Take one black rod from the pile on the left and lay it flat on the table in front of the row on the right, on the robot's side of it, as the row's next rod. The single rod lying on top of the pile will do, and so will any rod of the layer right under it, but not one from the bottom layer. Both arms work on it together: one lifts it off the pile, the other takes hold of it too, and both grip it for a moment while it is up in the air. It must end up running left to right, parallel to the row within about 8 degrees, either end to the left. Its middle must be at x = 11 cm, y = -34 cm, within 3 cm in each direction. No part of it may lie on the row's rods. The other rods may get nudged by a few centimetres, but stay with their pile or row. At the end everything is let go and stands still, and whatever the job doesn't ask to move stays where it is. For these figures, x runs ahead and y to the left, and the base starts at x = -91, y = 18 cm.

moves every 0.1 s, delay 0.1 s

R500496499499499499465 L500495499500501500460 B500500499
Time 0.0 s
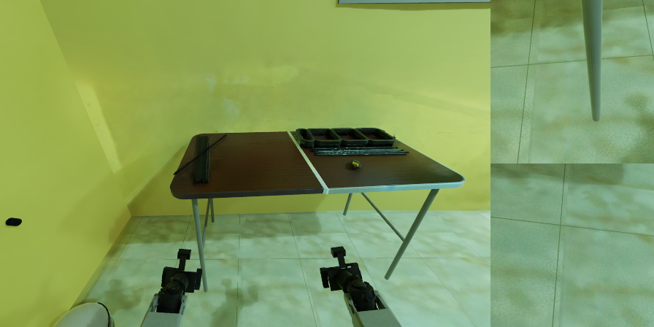C531 R582685360506562578599485504089e577654209 L437687360491563577599515500089e446653209 E500531

R501492497498498499465 L501488499500501499460
R502481496496494497479 L500474497500503499460
R503471496494492496500 L501463496499505499476
R505464497494491495500 L500456496500505499492
R506462498494490494500 L499455496500505499500
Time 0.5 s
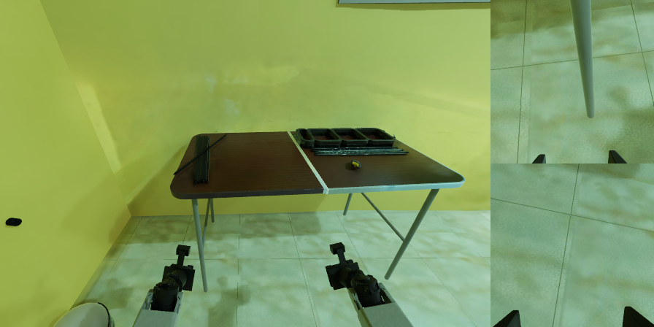C531 R580678358500568573597484515053e584652210 L438677358496565576599514494031e442653208 E500531

R507462497494490494500 L501455495499505499500
R508463497493491494500 L501455495499505499500
R504462496492492495500e421495520 L501451496500505499500
R496460493488490496500e423497527 L501449497500506498500
R493455492486488496500e445495534 L500450497499506499500e387444516
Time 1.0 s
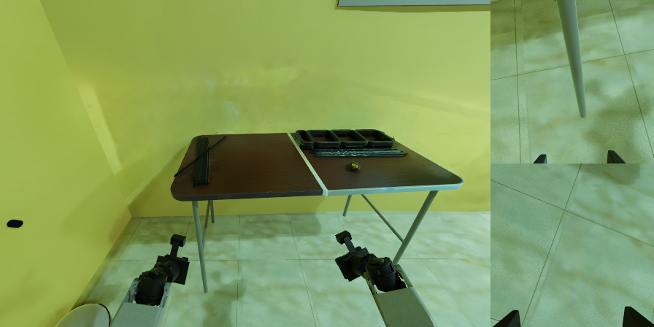C531 R586671363496573568592476531053e590656221 L441666360504566575598512485030e432655214 E500531

R501449494486487494500e471495540 L500446495498507500500e375437524
R507446494486487493500e495493543 L497436495497508500500e371427531
R509443495487486493500e516489544 L499426494497509500500e369414537
R509441497488486493500e532485545 L500420493496510500500e372405541
R512441500489487492500e542481545 L501415492495511500500e376397544
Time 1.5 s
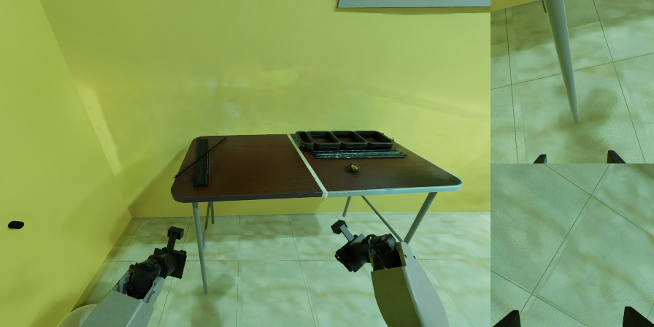C531 R583659361488584554583479551053e582656232 L442657360509566575597510479030e408646217 E500531

R512456502494492493500e524486533 L500426491495510501500e390401540
R512460505496493494500e521485530 L499421492494510501500e400401541
R504465503495491496500 L500416494494511501500e411394540
R501478502496493497500 L498427495495509501500e424401534
R512473502495494495500e561453508 L499424499495509501500e436397533
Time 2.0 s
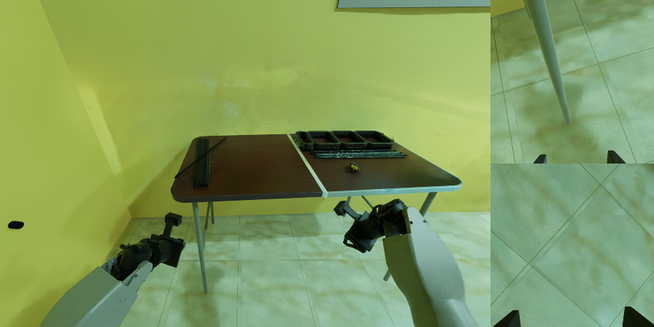C531 R584641361487589543572479567053e596649247 L443643360516568571595508471030e387628226 E500531

R515465503493492494500 L499422504496509501500e447397533
R514456506493490494500e564430517 L499424514497509501500e461405536
R513452508492490493500e563422522 L499429524499508500500e474417538
R514455508491490493500e560418524 L502442535499507499500e488432540
R515456509490490493500e556414526 L503454542499507499500e498443542
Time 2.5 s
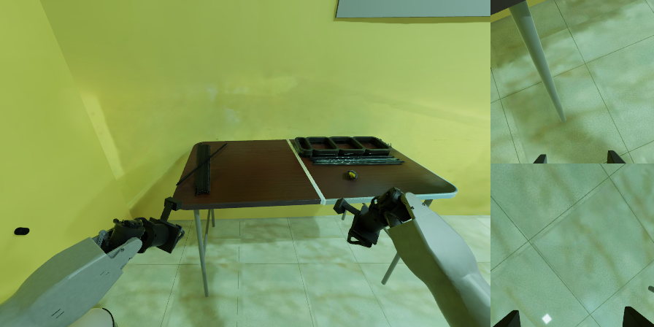C531 R589632364487594532559481579053e623630254 L447625363523572566592507460030e376603238 E500531

R515465508493494494500e542434521 L503466537500505499500e499456536
R516464511494494494500e541436525 L503474544500505498500e503468539
R515463513494493494500 L503479549500506499500e507477543
R511471511496495496500e528449523 L501483543501504499500e505480537
R510467514495494496500e526444526 L503484546501505499500e508481539
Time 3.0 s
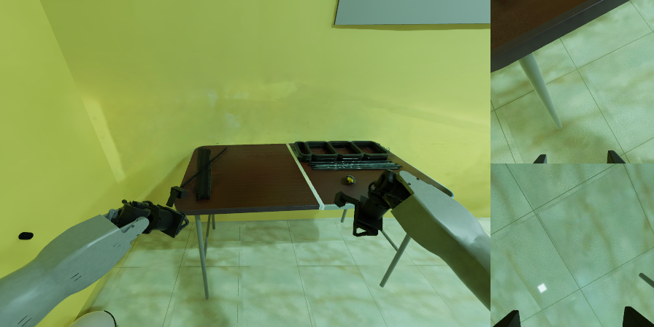C531 R590630366491598519545487588053e640614264 L445629372528574561589504455030e374600246 E500531

R512463517494492495500e523438530 L505485550501506498500e512482542
R511467516496493496500e520443525 L503485542501505499500e509482535
R511464521495491495500e515440530 L503487544501505498500e512483536
R512463524494491495500e511437533 L504488544501505498500e513484535
R511464524495491495500e508439531 L503487538502503499500e512486530
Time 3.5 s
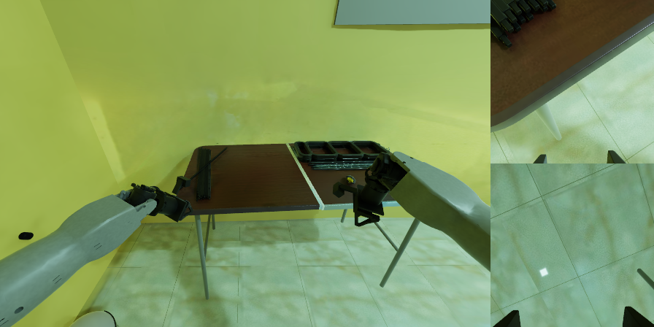C531 R590623369493599511537492593053e646597273 L445630387534575557585501448030e377595259 E500531

R510466526494491496500e504441531 L504487531502503499500
R510468526495492496500e501445530 L505487525501503498500
R510471526495493496500e499450528 L504491521
R509473524496493496500e497456525 L505493516501502499500
R507476522497494497500e497461521 L507494512e503485513
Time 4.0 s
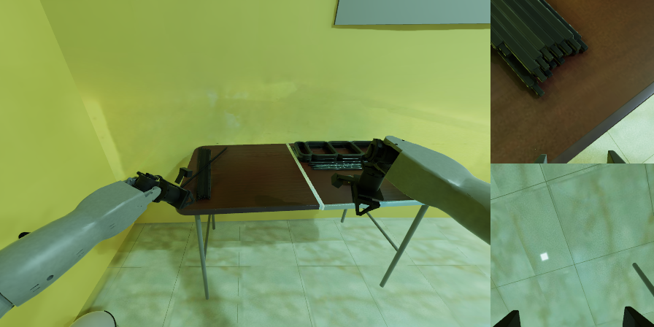C531 R592617375497600504528497596053e646584281 L445630399537574556583500445030e382592269 E500531

R505479518499496498500e497467516 L505493511e501483511
R503483515500497499500e498473513 L503486512501501499500
R500487512500498499500 L501483514
R499491510500498499500 L503488513
R497497507 L507493509501502499500
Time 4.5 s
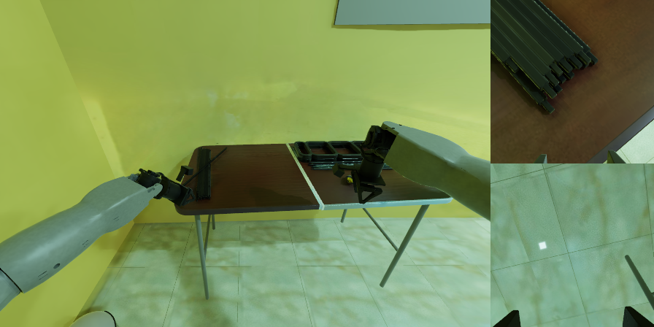C531 R594611381500600501523499597053e646573287 L444630403538575555582500443030e382588273 E500531

R497500503e500486504 L508495505e502490507
Re502487502 L505492504e500490504
R500494502 L504486504
R501491504 L501486505
R501497502 L502490503
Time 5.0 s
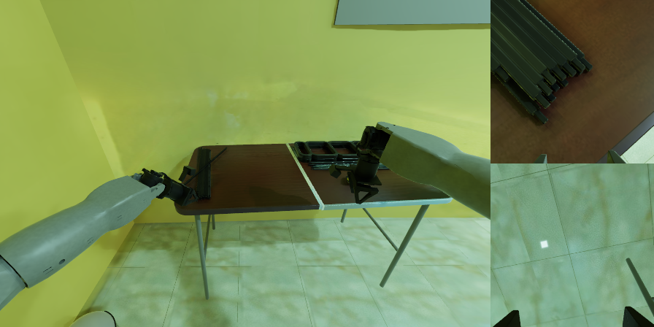C531 R593611382499600499521501598053e645570288 L446631404539575554581499442030e383587274 E500531

L504492502
L504493502
L504493502
L504492502
L504493502
L504493502
L504492502
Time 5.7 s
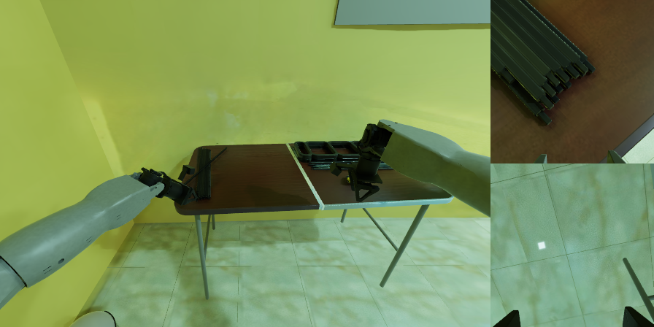C531 R593611382499600500521500598053e645570288 L445631404539575554581500442030e383587274 E500531

R500498500 L504493502
R500497500 L504493502
R500498500 L503493502
R500498500 L502494502
R500498500 L501496501
R500498500 L501497500
R500498500 L502498500
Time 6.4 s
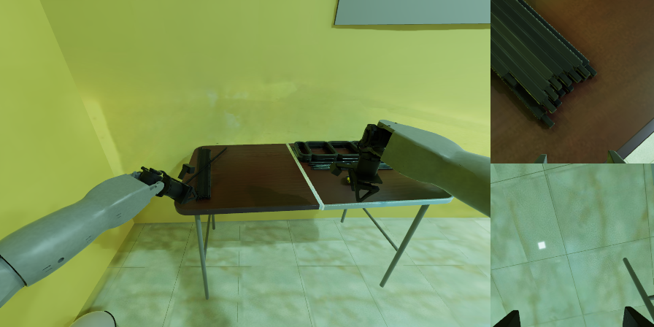C531 R593611382499600500521500598053e645570289 L446630405539574555581500442030e383586275 E500531

R500498500 L501498500
R500498500 L501498500
R500498500 L501498500
R500498500 L501498500
R500498500 L502498500
R500498500 L501498500
R500498500 L501498500
R500498500 L500498500
R500498500 L500498500
R500498500 L500498500 B505498502
R500498500 L501498499 B509496504
R500498500 L501498500 B513493506
R500498500 L500498500 B516491507
R500497500 L500498500 B517490508
R500498500 L500498500 B518490508
R500498500 L500498500 B518491507
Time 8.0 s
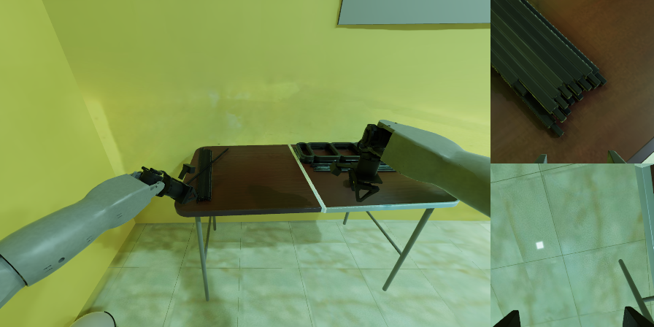C531 R596612381499600500522500597053e646571286 L449631406540574554581500441030e385588276 E500531

R500498500 L500498500 B518491507
R500498500 L500498500 B518491507
R500498500 L500498500 B518490507
R500498500 L500498500 B518490507
R500498500 L500498499 B518490507
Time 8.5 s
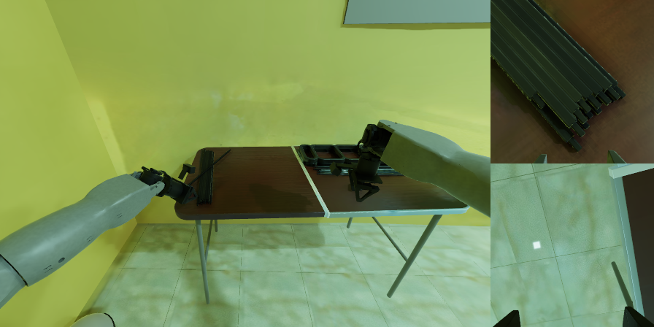C530 R595608386499600500521500598053e647567291 L448627408539574555581500442030e386584277 E500531

R500498500 L500498500 B517490508
R500498500 L500498500 B517490508
R499498500 B517490508
R500498499 L500498500 B517491507
R500498500 L500498500 B518491507
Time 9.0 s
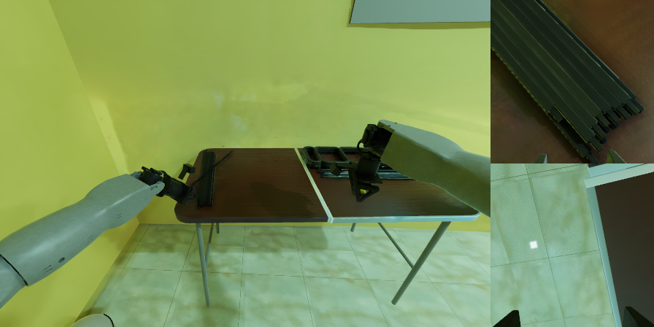C531 R592611380499600500522500598053e643570285 L446630404540574554581500441030e382587274 E500531

R499498500 L500498500 B518491507
R499497500 L500498500 B518490507
R500497500 L500498500 B518490507
R500498500 L500498500 B517490508
R500498500 L500498500 B517490508
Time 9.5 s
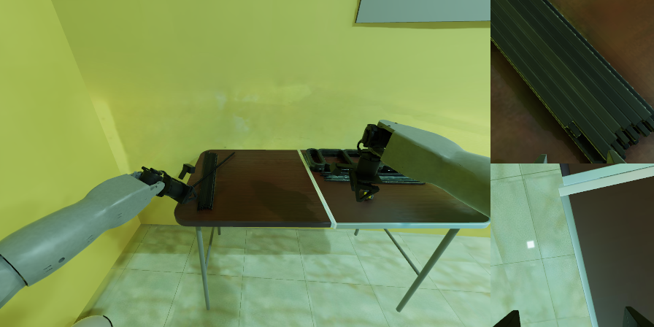C531 R595612384499600500522500597053e645571289 L448631408540574554581500441030e384588279 E500531

R500497500 L500498500 B517490507
R500498500 L500498500 B517490507
R500497500 L499498499 B518490507
R500497500 L499498500 B518490507
R499498500 B518491508
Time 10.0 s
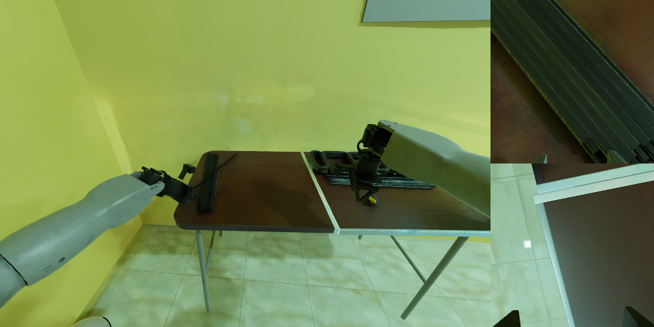C531 R589611384499600500522500597053e640570289 L442630408540574554581500441030e378587279 E500531

R500497500 B518491508
R500497500 L500498500 B517491507
R500498500 L500498500 B517490507
R499497500 L500498499 B517490507
R500497500 L499498500 B517490507
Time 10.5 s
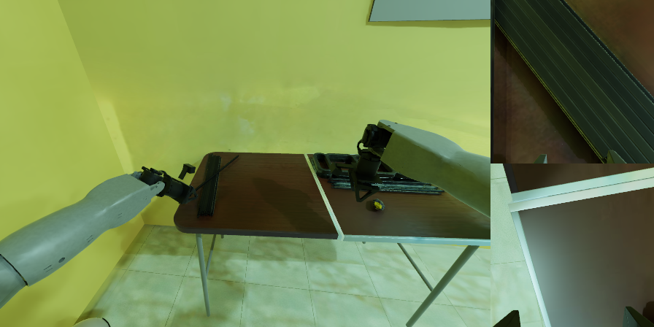C531 R592611383499600500521500598053e643570289 L445630406539574555581500442030e382587276 E500531

R500497500 L499498500 B518490508
R500497500 L500498500 B518490508
R500498500 L500498500 B518490507
R500498500 L500498500 B518490507
R500497500 L500498500 B517490507
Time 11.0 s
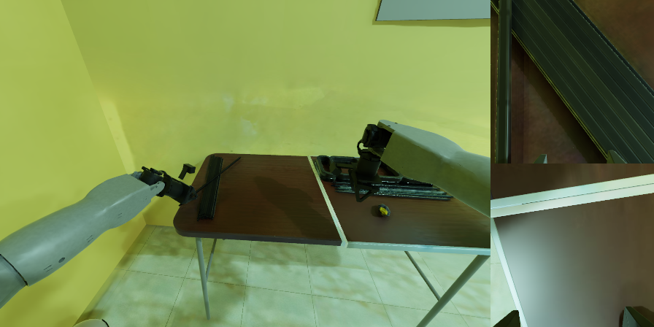C531 R595611381499600500522500598053e646570286 L448630405540574554581500441030e384587275 E500531

R500497500 L500498500 B517490507
R500498500 L500498500 B517490508
R500498500 L500498500 B517491508
R499497500 L499498500 B518491508
R499497500 L500498500 B518491507
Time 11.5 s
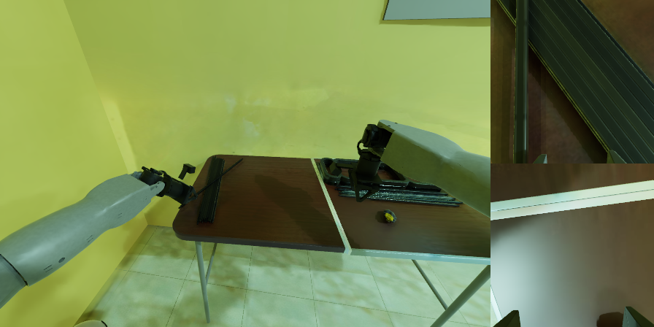C531 R593613382499600500523500597053e643572287 L446632407540574554580500440030e382589278 E500531

R500498500 L500498500 B518490507
R500498499 L500498500 B518490507
R500497500 L499498500 B517490507
R500498500 L500498500 B517490507
R499498500 L500498500 B517490507
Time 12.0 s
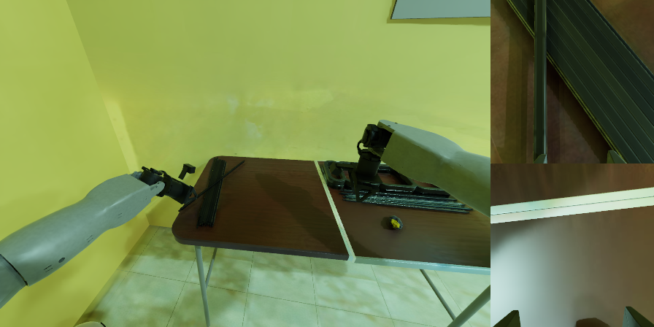C531 R596612382499600500522500598053e647571287 L449631406540574554581500441030e386588276 E500531

R499497500 L500498500 B517490508
R500498500 L500498500 B517490508
R500498500 L500498500 B518490508
R500497500 L500498500 B518490507
R500497500 L500498500 B518490507
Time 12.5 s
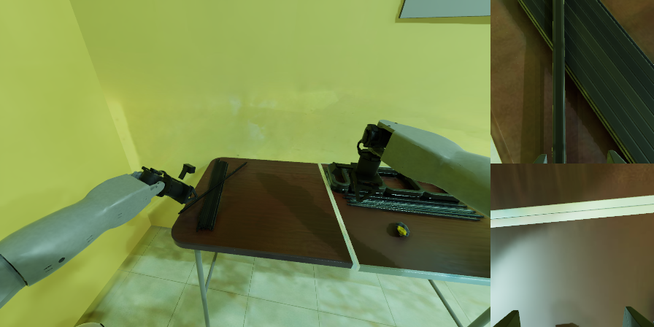C531 R594612380499600500522500598053e645571285 L447631403539574554581500441030e384588273 E500531

R500498500 L500498500 B517490507
R499498500 L500498500 B513493505
R500498500 L500498500 B508495503
R500497500 L500498500 B504497501
R500498500 L500498500
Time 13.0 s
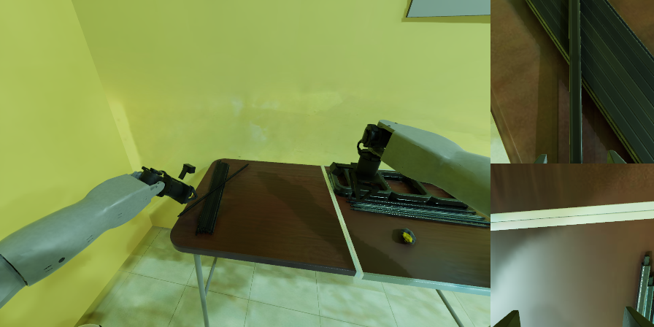C531 R595611381499600500522500598053e646570287 L448630405540574554581500441030e385587275 E500531

R500498500 L500498500
R500497500 L500498500
R500498500 L505500506499499501500
R499498500 L510502513
R500497500 L516508518498499501500
R500498500 L518513516498499502500
R500497500 L515514513498499502500e516496518
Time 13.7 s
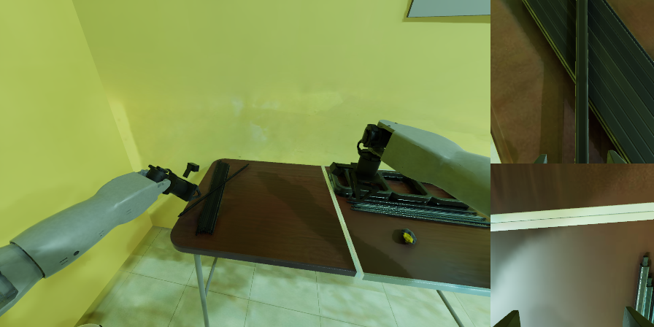C531 R591615383499600500522500598053e643574289 L448636412538575554582500443030e385591282 E500531

R500497500 L511509509e510492513
R500498500 L504503507
R499498500 L499500507501499500500
R500497500 L498505504
R500497500 L499506501
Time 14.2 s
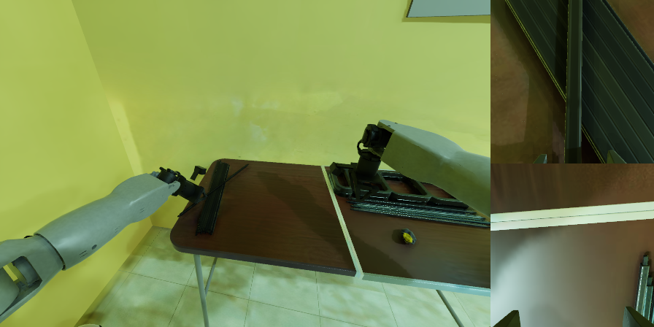C531 R591615383499600500522500598053e643574289 L451642415536577553582500443030e390591286 E500531

R500498500 L502505500e500492503
R500498500 L501504500e499491503
R500497500 L500500500 B500500500
R500498500 L500500500
R499498500 L498498501
